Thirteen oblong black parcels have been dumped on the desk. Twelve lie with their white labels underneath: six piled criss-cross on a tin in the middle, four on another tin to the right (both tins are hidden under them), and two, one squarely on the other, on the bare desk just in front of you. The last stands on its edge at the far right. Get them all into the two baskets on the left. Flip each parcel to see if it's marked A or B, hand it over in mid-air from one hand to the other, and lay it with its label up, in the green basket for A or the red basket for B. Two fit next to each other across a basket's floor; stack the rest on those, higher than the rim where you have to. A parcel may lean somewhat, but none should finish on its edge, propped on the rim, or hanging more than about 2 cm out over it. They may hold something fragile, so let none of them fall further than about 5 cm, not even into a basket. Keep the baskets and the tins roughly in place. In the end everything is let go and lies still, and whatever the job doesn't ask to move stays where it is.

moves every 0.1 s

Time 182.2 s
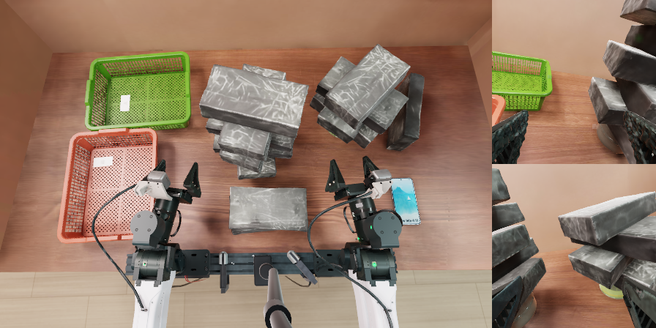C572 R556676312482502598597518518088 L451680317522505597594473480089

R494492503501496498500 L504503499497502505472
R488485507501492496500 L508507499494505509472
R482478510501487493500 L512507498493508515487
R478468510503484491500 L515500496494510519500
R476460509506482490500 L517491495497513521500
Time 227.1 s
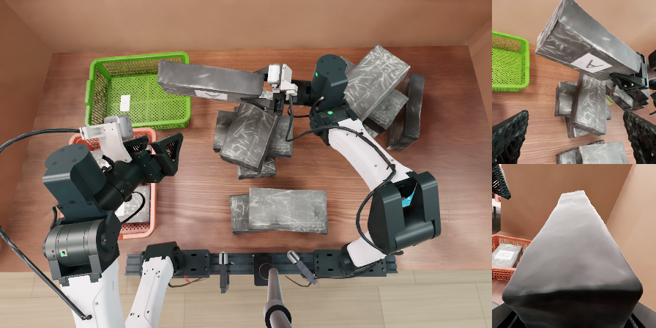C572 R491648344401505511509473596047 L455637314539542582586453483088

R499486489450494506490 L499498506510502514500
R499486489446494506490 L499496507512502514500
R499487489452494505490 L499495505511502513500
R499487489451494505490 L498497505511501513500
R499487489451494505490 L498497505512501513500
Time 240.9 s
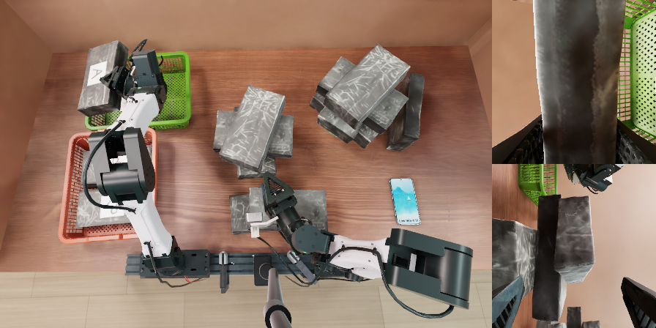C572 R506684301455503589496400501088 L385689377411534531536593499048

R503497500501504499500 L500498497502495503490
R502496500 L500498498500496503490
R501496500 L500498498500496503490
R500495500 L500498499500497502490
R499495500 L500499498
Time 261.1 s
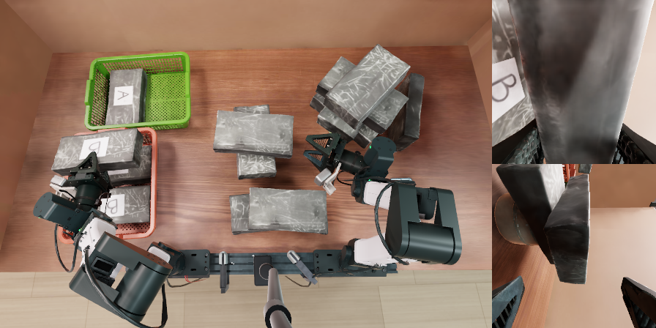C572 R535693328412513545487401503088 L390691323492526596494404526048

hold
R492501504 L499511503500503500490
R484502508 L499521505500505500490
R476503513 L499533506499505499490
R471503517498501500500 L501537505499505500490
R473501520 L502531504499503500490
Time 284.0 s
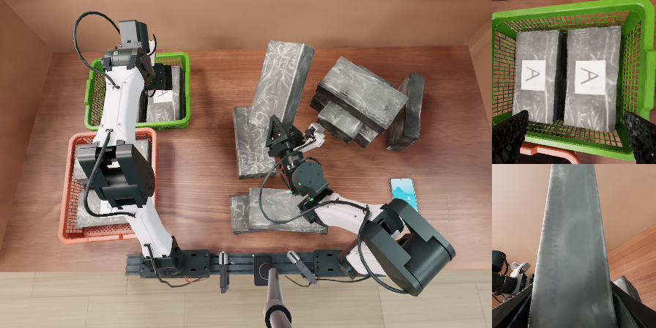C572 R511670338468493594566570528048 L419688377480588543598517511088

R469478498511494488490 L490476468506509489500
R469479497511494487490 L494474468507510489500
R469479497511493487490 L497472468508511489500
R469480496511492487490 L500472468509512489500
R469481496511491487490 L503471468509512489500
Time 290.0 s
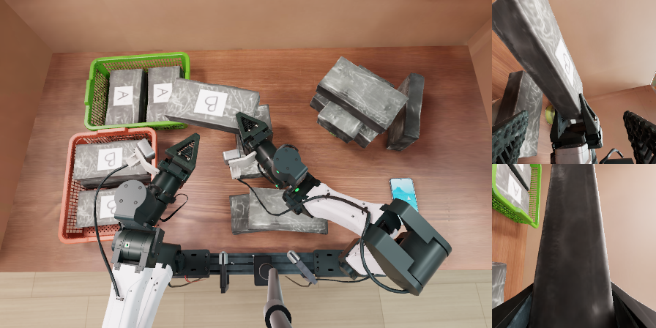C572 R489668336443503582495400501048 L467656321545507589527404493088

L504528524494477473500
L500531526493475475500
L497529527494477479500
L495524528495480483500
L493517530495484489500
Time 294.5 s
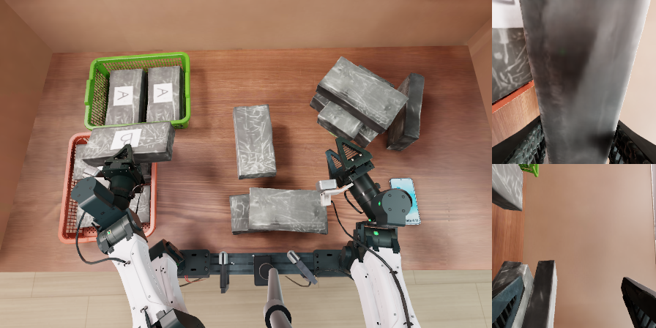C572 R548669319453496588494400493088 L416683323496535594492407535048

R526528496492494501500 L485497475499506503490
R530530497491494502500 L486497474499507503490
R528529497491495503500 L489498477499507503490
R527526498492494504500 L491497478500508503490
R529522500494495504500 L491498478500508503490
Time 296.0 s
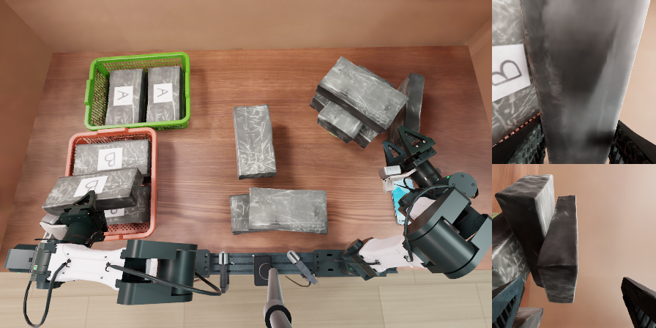C572 R590681330451501587492400497088 L394689293492552585491415551048

R518510506496502505500 L499494496506503501490
R516510504496502505500 L499494497506502501490
R513510503496502505500 L500494499506502500490
R513511503496502505500 L501493500506502500490
R513511502496502505500 L501494500506501499490
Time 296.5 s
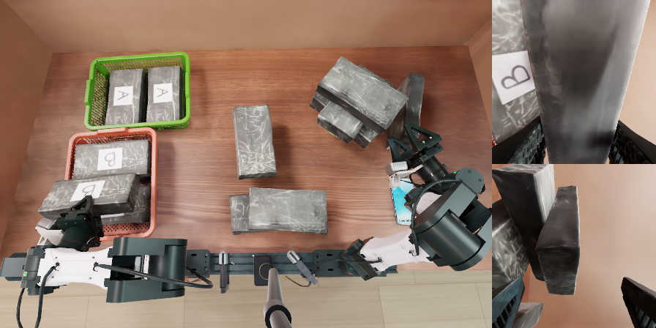C572 R595681333451501587492400497088 L393689290492553584494415553048

R513512502496502505500 L500495500506501499490
R512511502496502505500 L500495500506501498490
R509511501496502505500 L501495502506500498490
R507510499496502505500 L502494503506500498490
R506510498496502505500 L503494504506500498490
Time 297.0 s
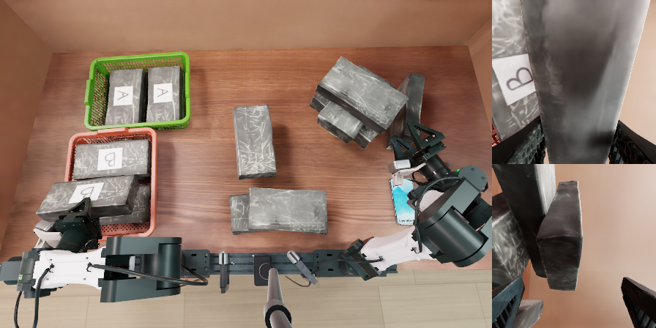C572 R597681334451501587492400497088 L392689289493553584494415553048

R506510498496502505500 L503494504506500498490
R506510499496502505500 L503494504506500498490
R506510499496502505500 L503494504506500498490
R505508499497501504500 L503494504506500498490
R503504499 L503496504505500498490
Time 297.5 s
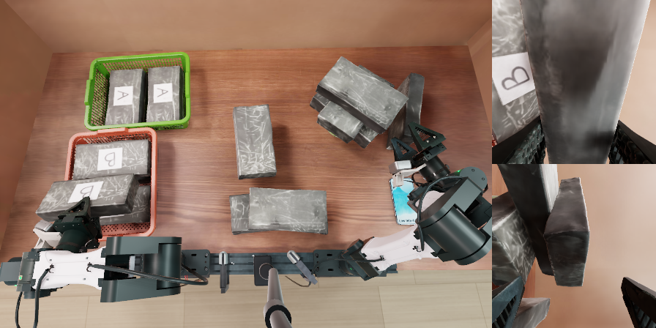C572 R598684334452502588496400500088 L392688289493551586494414550048

R501502499 L502497503504500499490
L502500501
L502501500
L502502500
L502503500
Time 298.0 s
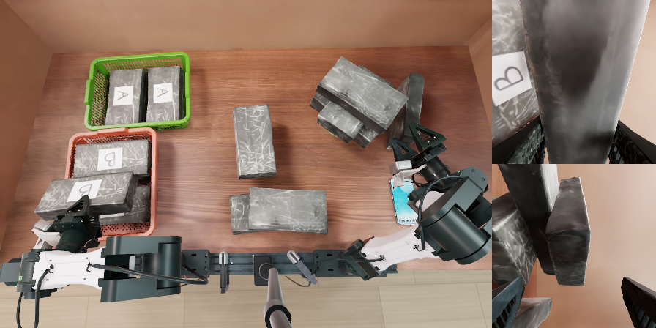C572 R598684333452502588497400501088 L392687290493548587493412547048

L502503500
L502503500
L502503500
L502503500
L502503500
R494501509 L505510499501503498490
R488501518 L507516498502506497490
R483502527 L505526498503507498490
R481501533 L502532498503506502490
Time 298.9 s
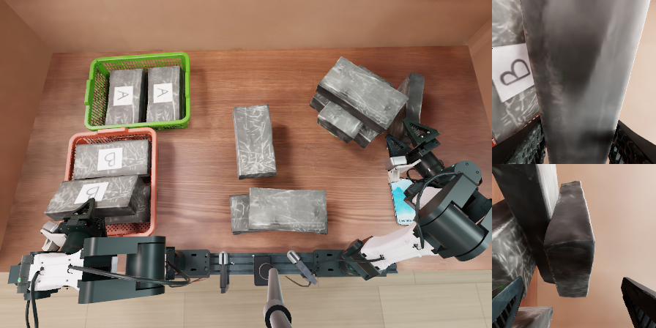C572 R594685338450502586498400502088 L395693289500547589490412546048

R485500533502504498500 L501531499502504503490
R488499531502504498500 L500527500501502503490
R490499528501504498500 L500517501
R491499526501504498500 L501510501
R492499521501504498500 L500504502495500500525
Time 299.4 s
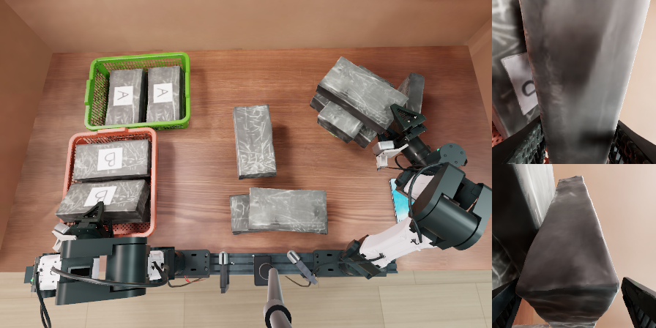C572 R588685348451502587498400501088 L394702289500546589494411546049

R495499517501503498500 L500501504491500500525
R497500511501503498460 L500501505484500498537
R498499508501502498460 L501504504478499496517
R498500506501501499460 L498509500473498496508
R497500505501501499460 L493510496470496497500
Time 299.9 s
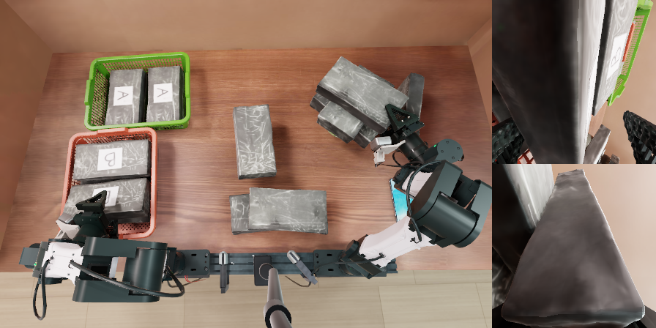C572 R588685350452502588498400501048 L398705292506561579494421561088

R497499505501501499460 L489511492469496499500
R497499505501501499460 L488511490469495500500
R498491504501501499460 L487510488472495501500
R499485503 L488508487475495502500
R492473500500499500490 L488504487480495503500
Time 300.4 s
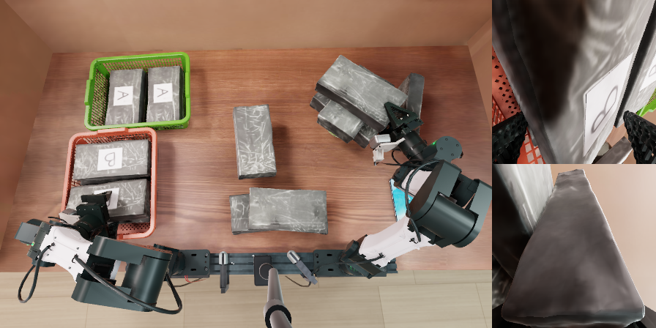C572 R588684351453504588499400504048 L398710289508581558492443582088

R485462499500497501490 L488502488485496503500
R473458497501494503490 L488496489490497503500
R465458497501492505490 L489491490493498504500
R464465496498492507490 L489489490494498504500
R463470496496491509490 L489483488495499505500
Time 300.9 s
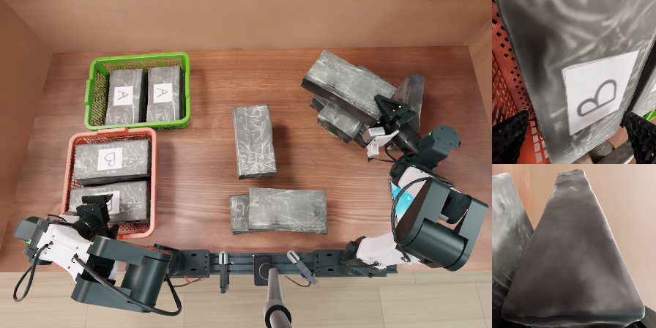C572 R575675351445505583506401510048 L399710286510585552489449585088

R462471495496491510490 L487476485495499506500
R462472495495491510490 L486473485496499508500
R461473495494491511490 L488468486497501509500
R460473495493490511490 L493464487497503509500
R464474495494491510490 L493466490498503509500
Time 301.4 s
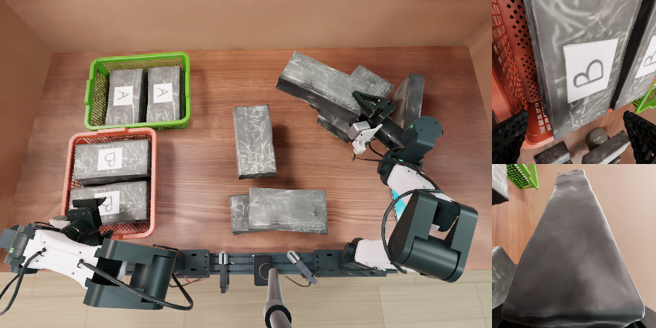C572 R558671350433506574517404523048 L399699282510585552489449586088

R464474495494491510490 L500468498500507512500
R462475495493491511490 L509470505502510512500
R467477495493492510490 L510474507503511511500
R466478495492491510490 L514475512505513512500
R464477495491490510490 L520476516507516513500
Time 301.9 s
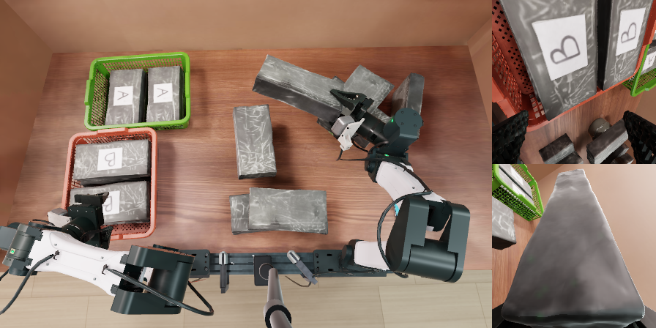C572 R543668349423506564524410537048 L405690285509582556504444582088

R469478496493491509490 L518478514506514512500
R468480495491491509490 L521479515507514511500
R466484495489490510490 L525480517507516511500
R472486496491491508490 L520484513505513509500
R471489497489490508490 L522483513506513509500
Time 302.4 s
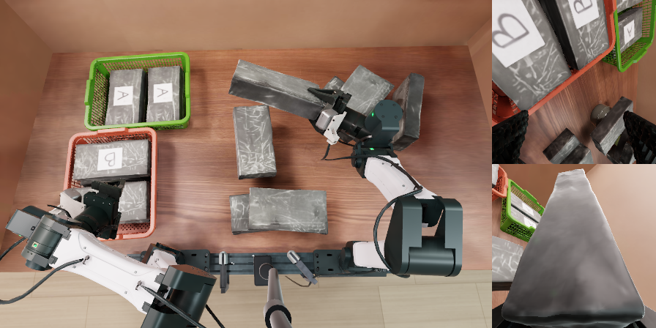C572 R529665347415505552527419552048 L416683292512577563527436572088

R467491497487489509490 L525483515507514510500
R473492497489491507490 L519486512506511509500
R473493496487490507490 L520485512507510509500
R471492496486488508490 L523486514508511509500
R464494495483485508490 L527484517510514510500
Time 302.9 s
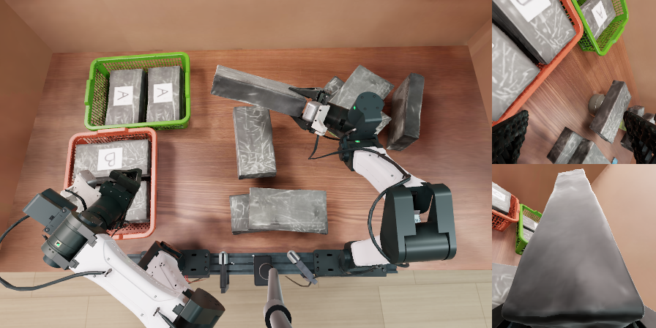C572 R516665347409505540526431568048 L426675299516569571551433554088

R463496493481484508490 L529485516510513510500
R465495492481483507490 L528487515509513510500
R467495492481483507490 L525490513509511510500
R469496492480482506490 L520493512508509511500
R471497491479482505490 L518493512508508512500
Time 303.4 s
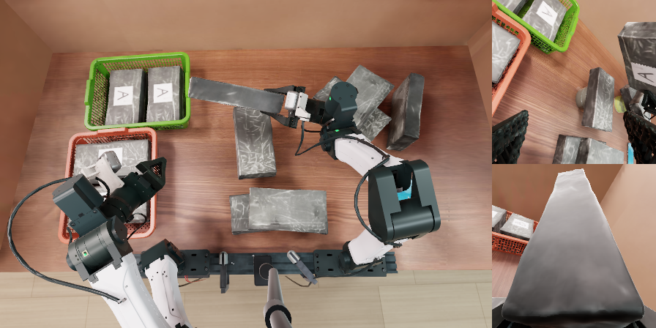C572 R502667347402505521516453587048 L441666307526555579573435522088

R474496490479482504490 L516493512509507513500
R477496490479482503490 L513494512510506513500
R480496490479482502490 L511495511511506514500
R483497490479481501490 L509495511511506515500
R487497490480482500490 L509495511512506516500
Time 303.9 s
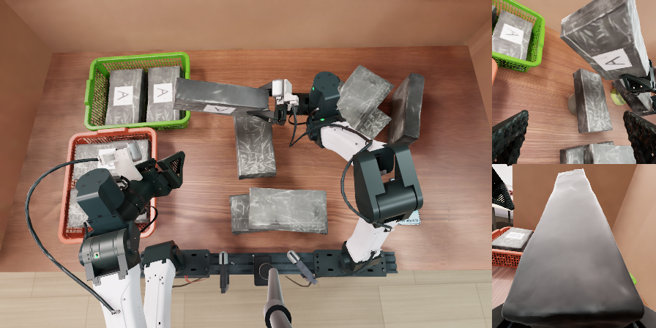C572 R493668346400504501500477597048 L451660313534544583583445494088

R491496490481483500490 L507494511514506517500
R495495490487487500490 L501498507509502513500
R498494491469491498490 L500499507510502513500
R499493492456494495490 L501497508512502514500
R500492494457495495490 L501498506510502513500
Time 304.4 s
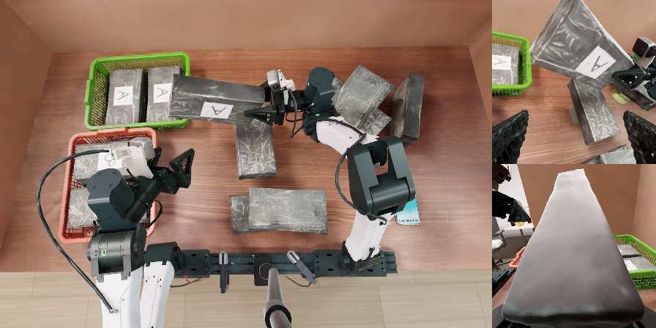C572 R491669344401503490490513599048 L456657316539535585588460476088

R500492495454496495490 L500498505510501512500
R500490495453496495490 L499497506511501512500
R500491495451497495490 L500497506512502512500
R500491495442497494490 L500498506514503514500
R500491495433497493490 L501498505516505516500
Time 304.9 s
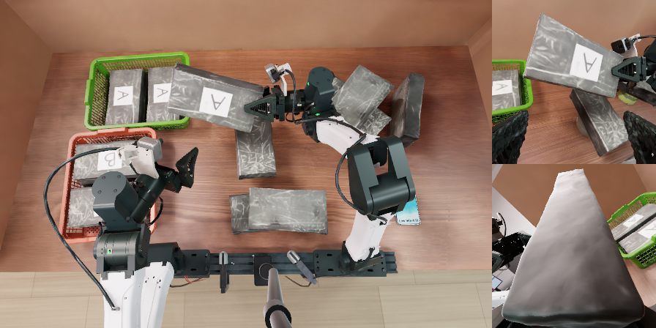C572 R491667344401501488492570571048 L458655318541525588591477464088

R500492495425497491490 L502499503516506516500
R500494495421497491490 L502499502515506515500
R500492495444497494490 L500500501510503511500
R500491495467497497490 L497501501506500507500
R500493495485497499490 L496500501503498504500
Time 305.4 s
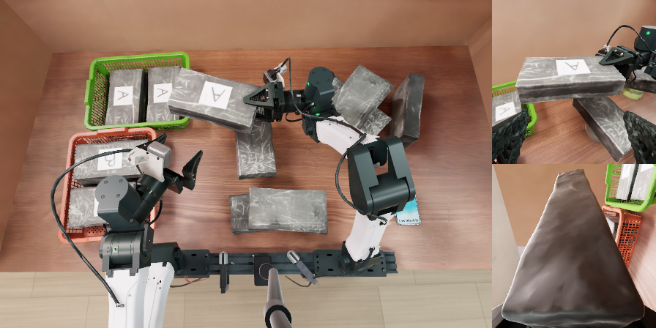C572 R491666345401498489497600505048 L461654318547518586588495453088

R500493495494497500490 L495499501502496502500
R500494495498497500490 L494499502501496501500
R500495495500497500490 L494499502501496501500
R500495496502497500490 L494500502501496501500
R500495497 L494500502501496501500
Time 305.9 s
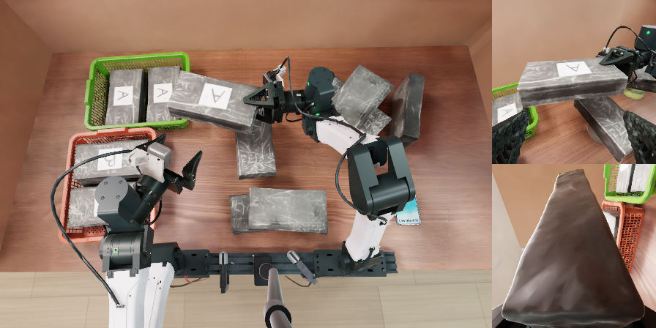C572 R491666344401498487498600499048 L460654318546518587589497454088

R499494498503499501490 L496500502500497500500
R500494499504500501490 L497500501
R500495499
R500496500
R500496500
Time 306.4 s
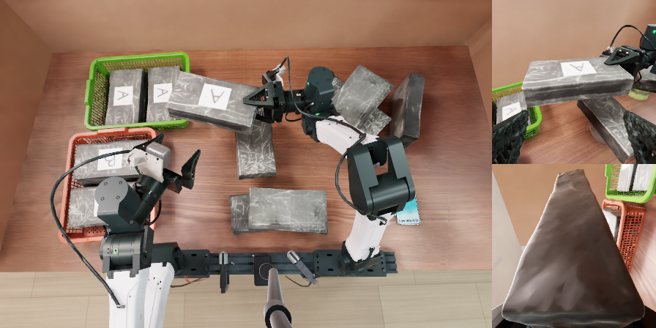C572 R491666343401498486498600501048 L459654319544518588590498456088

R500496500
R500496500
R500496500
R500496500
R500496500
R500497500
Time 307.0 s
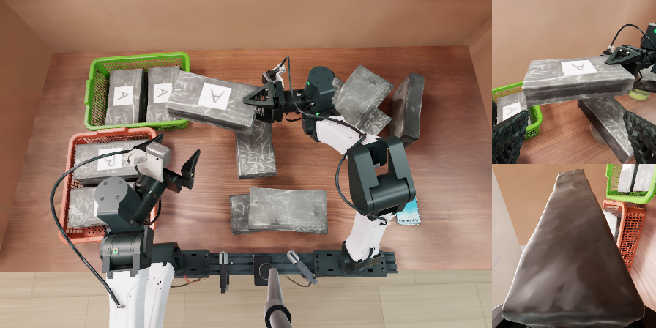C572 R491665343401498486497600502048 L459654319544518588590498456088

R500498500
hold
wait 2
L501500500510504521500
L501500500519508542500
L501500500527511560500
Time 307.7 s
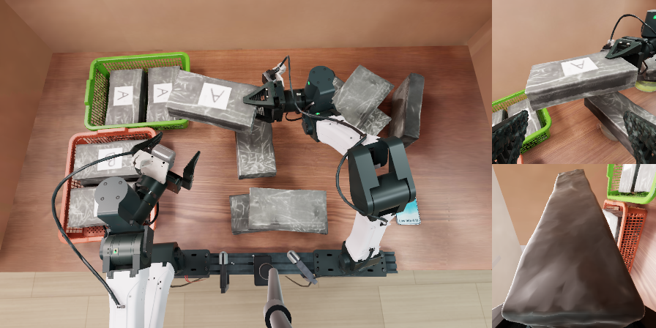C572 R491665343401498486497600502048 L459654319544518588586519453088

L501500500532513569500
L500500500534514574500
L500500500535514576500
L502506508530512559500
L503512516524511541500
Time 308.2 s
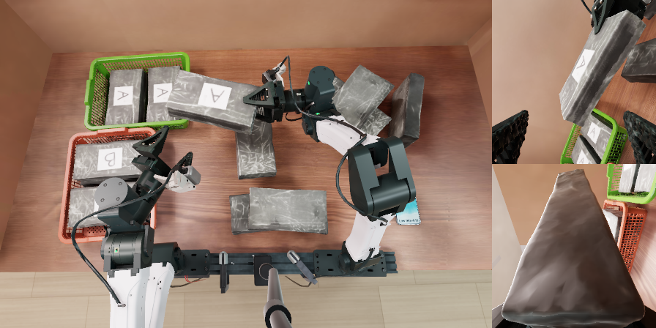C572 R491665343401498486497600502048 L459653320542515589534589469088

L504522523517510527500
L505529526513511520500
L506529525512511516500
L507529522511511514500
L508527520509510512500
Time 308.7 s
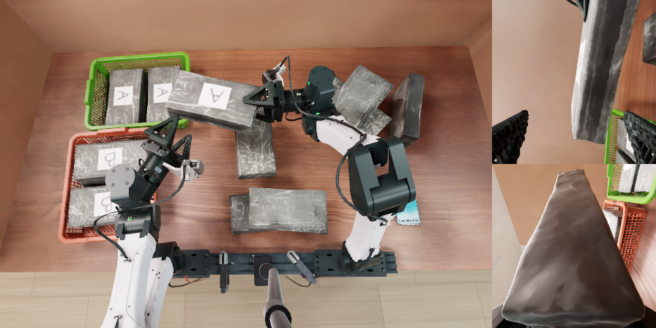C572 R491665343401498486497600502048 L459659332549505587509599489088

L508525519508509511500
L510520519506507509500
L512517519504506507500
L516510520503504505500
L520504522501503503500
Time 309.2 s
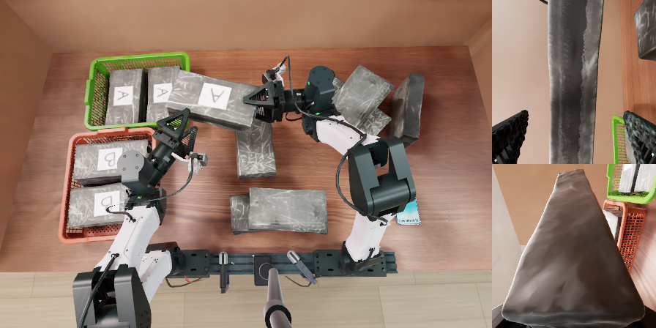C572 R491665343401498486497600502048 L463669341555505583501600493088

L519496524502501502500
L515487527505499502500
L511486523505498501500
L508487518504498501500
L505488512504499501460
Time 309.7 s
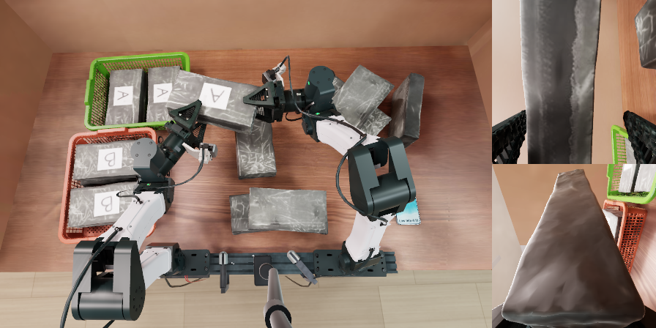C572 R491665343401498486497600502048 L468670347556506583500600493078

L504487509504499501460
L503489507503500501460
L504496505501500501460
L504497504501500501460
L504497504500500501460
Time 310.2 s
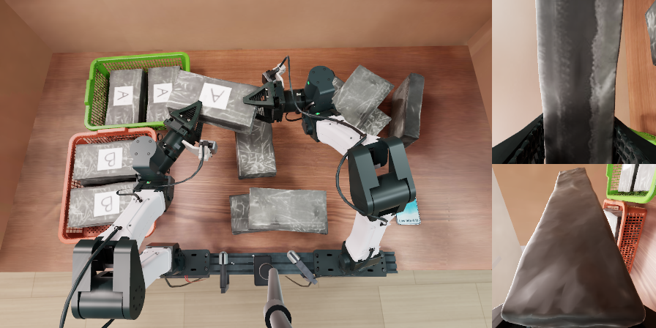C572 R491665343401498486497600501047 L468667348556503583500600496047

L504498504500500501460
R500499499500500500540 L503497504
R499500498501499500540 L502498503
R498500498500499500532 L501497501
R500503501 L498490500504499500490
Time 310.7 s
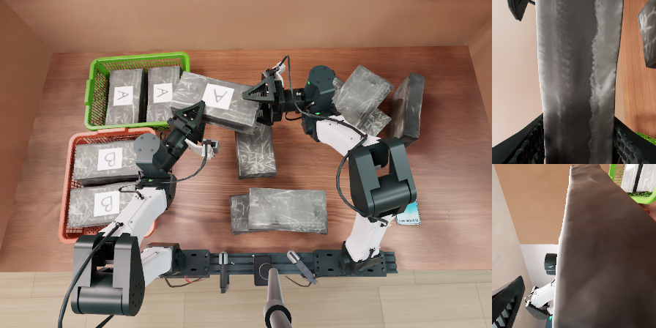C572 R491663343401497486497600504087 L470669349555507583498600493047

R501505502 L498489500504500500490
R501505502 L499490499504500499490
R501505502 L499491499503500499490
R513505503 L490493502
R524505505 L482496504
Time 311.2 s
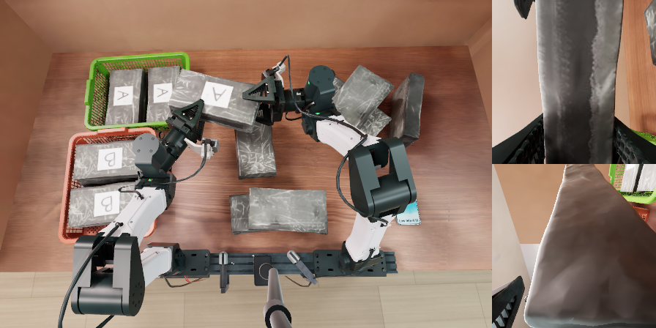C572 R492663343401497485497600504088 L468667350554504584498600496047

R535505503498503499500 L471500508500495500490
R543505502497506499500 L465506512498492500490
R534505498497504499500 L474509510497494500490
R530504493497507498500 L473513512497491499490
R530505490497511498500 L469515514497488499490
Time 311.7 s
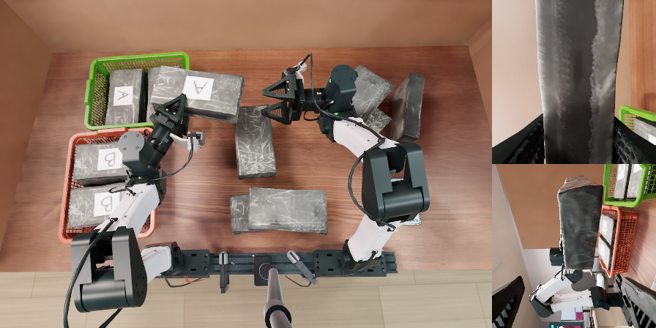C572 R504663344400498493498600501088 L456667354546504589499600496047

R531503490501513498500 L466516515496486499490
R533504493502517498500 L461517518495482499490
R534509495501521498500 L458515519496480499490
R529511497499519498500 L462514517496482499490
R531513498498521498500 L459515516496480499490
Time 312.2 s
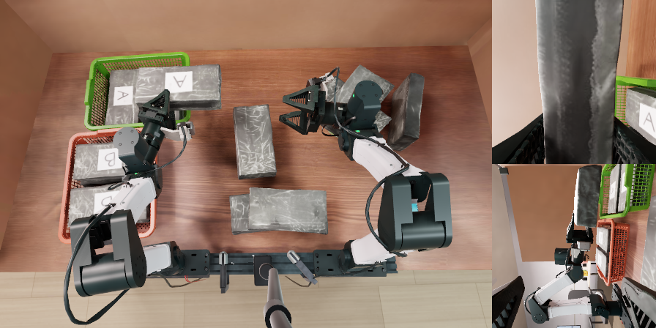C572 R516662339401500512500600504088 L442673361526508596500600492047

R533516497498523497500 L457516517496478498490
R529516498497520498500 L463514514497481498490
R530517499498521497500 L460515514496479498490
R533522498496524497500 L456515515496476497490
R527519498497519498500 L465512512497481497490
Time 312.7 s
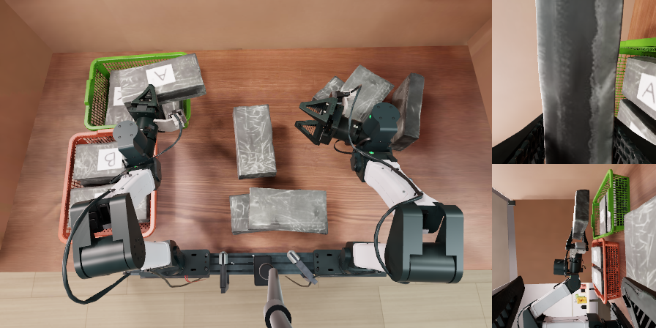C572 R526665337407503536504600503088 L429677367503512599502599488047

R527521499497521498500 L462514511497479496490
R531525498496524498500 L460515512497477496490
R536529496495528498500 L456516515497473496490
R537528497495529498500 L455517513496471496490
R536530498494530498500 L456516511497470495490
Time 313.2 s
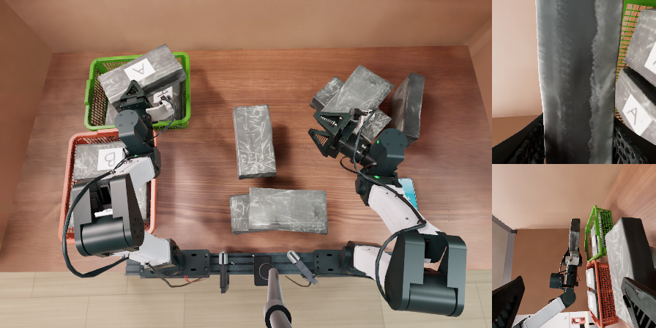C572 R536671334421505560507600501088 L413681373474515595508599486047

R536531498494530499500 L459516510497470495490
R536531499494531499500 L464517509497471494490
R536532499493532500500 L467517507497471494490
R534532498493532500500 L469515505498471495490
R533532498493532500500 L471513504499470495490
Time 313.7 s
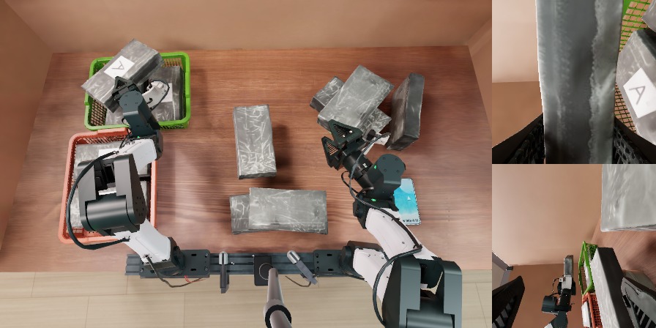C572 R546678333447508584509600496088 L399685378444521580516598486047

R529531497492532501500 L473513502499470495490
R527529497492530501500 L477512500500472495490
R524524497494525501500 L483510497501478496490
R523523497494524501500 L486510496501479496490
R520523496494522501500 L488510497501480497490
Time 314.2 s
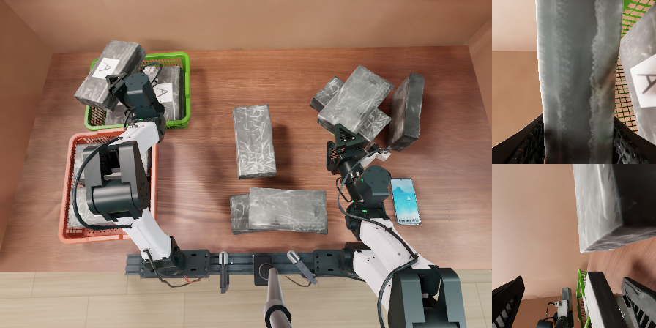C572 R551683333472512595507599490088 L390686379424525560523597490047

R519522495494522501500 L490510498501481497490
R518520495494518501500 L492510497501485498490
R519520494494520501500 L493510496502483497490
R518521493494523501500 L493510497501480497490
R516522492494521501500 L494510497502482497490
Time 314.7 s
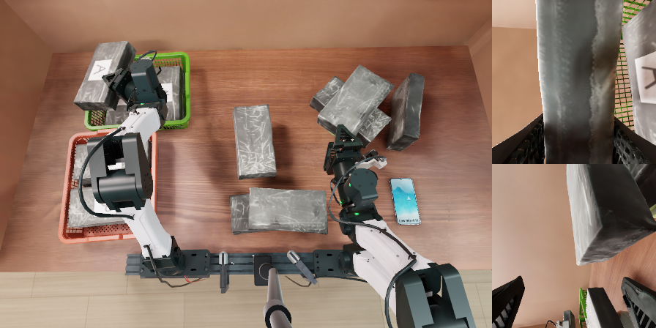C572 R553684333491513599504599488088 L387688379415528544528596493047

R519523493493523500500 L495508496504481498490
R520523493493525500500 L495507495504480498490
R518519493494520500500 L497507496504484499490
R517514495496515500500 L499506496506489500490
R514508497498510500500 L499506495504493501490
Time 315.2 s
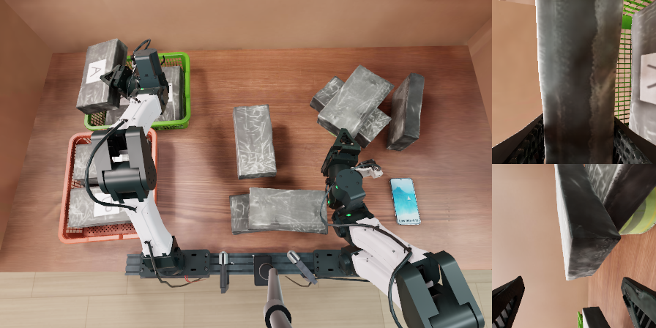C572 R557688332510517598501599483088 L386688378409530530531595500047

R509508498497506500500 L500508495501495501490
R505507498498504500500 L500509496499497501490
R504507498498503500500 L500510497499497501490
R503506499 L500509497
R502504499 L501506498
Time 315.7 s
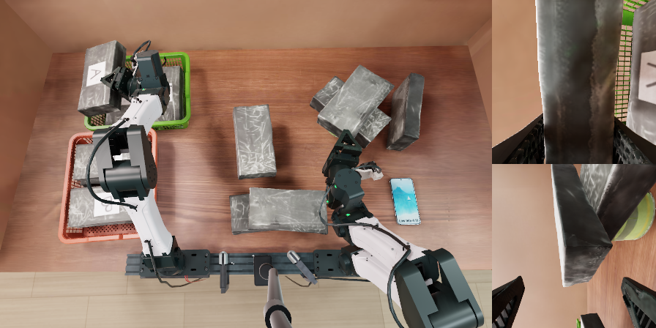C572 R558690332514518597500598481088 L385689377408529528531595502047

R501503499 L501502499
R500502499
R500502499
R500502499
R500502499
R500502499
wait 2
R500502499
R500502499
R500504510 L502510500
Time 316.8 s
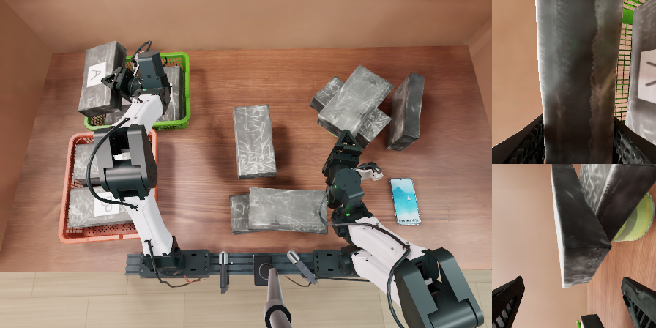C572 R558690332514518597500598482088 L386690377408528527530595502047

R500506521 L505519500499499500490
R500508531 L504530501
R500501538 L501536501
R501497538 L498532499
R502498534501499500500 L497528496
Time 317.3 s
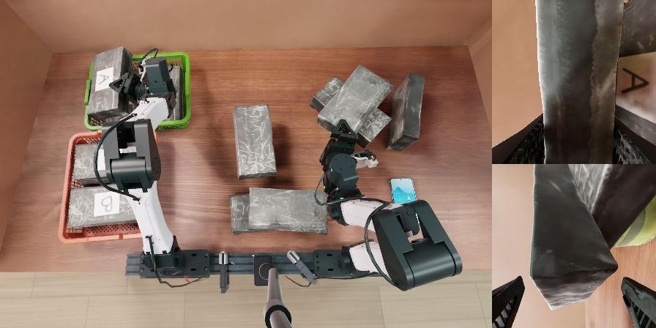C572 R559695343515521597499598479088 L387699379408528527530595503047

R503497530 L497521493
R503496528 L497517491497499499490
R503494522 L496512491497499496526
R502492517 L495508491498499494526
R501488513502499499460 L494502495501500490537
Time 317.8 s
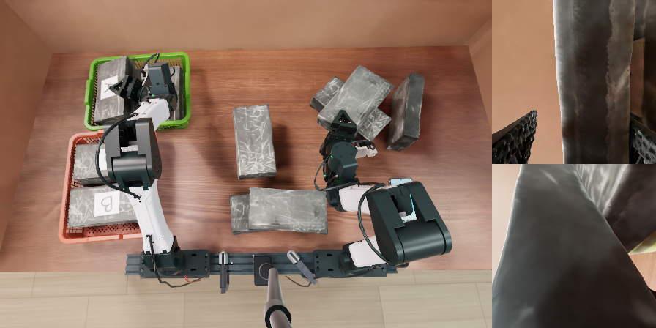C572 R559696350514521597499598479077 L387705377409532525533594497076

R502485511501499499460 L494494500505500486517
R502482510501499499460 L494490503508500483508
R504487506499499498460 L494488504512499481500
R504484506500500499460 L496489505513499481500
R504482505500500499460 L499489506513500480500
